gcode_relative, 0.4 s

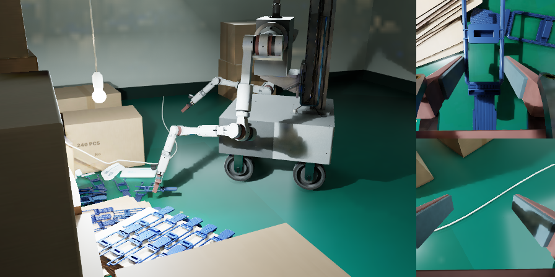R 703 -388 211, 72 2 -69, -1 -100 -4, 78. L 550 500 62, 29 16 -94, 34 -94 -5, 55. Base. Head 58 49. Camera -191 2133 975, 26 -90 -34, -96 -27 0

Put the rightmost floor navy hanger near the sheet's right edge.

T2 G91 G1 X92.6 Y100.8 Z25.9 A0.7 B-0.4 C10.5 S43.1
M100 (base) 0.1 0.0 0.0
